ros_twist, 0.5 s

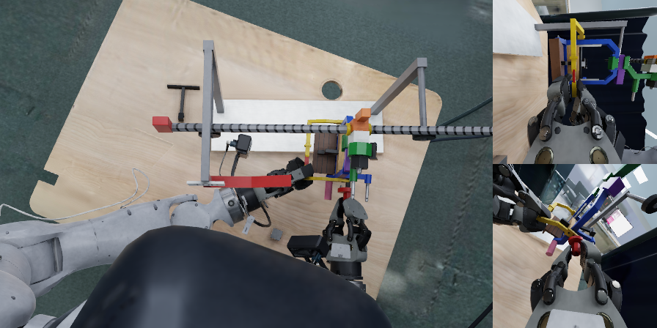R 333 -142 167, 95 32 -4, 26 -67 69, 16. L 365 -51 148, 72 -69 0, -1 0 100, 8. Camera 193 9 1092, 15 6 -99, 37 -93 0

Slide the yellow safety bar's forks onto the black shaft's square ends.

right_twist: {linear: {x: -0.003, y: 0.007, z: 0.001}, angular: {x: 0.00, y: 0.00, z: 0.00}}
right_gripper: {position: 0.000}
left_twist: {linear: {x: 0.004, y: -0.010, z: 0.001}, angular: {x: 0.00, y: 0.00, z: 0.00}}
left_gripper: {position: 0.000}
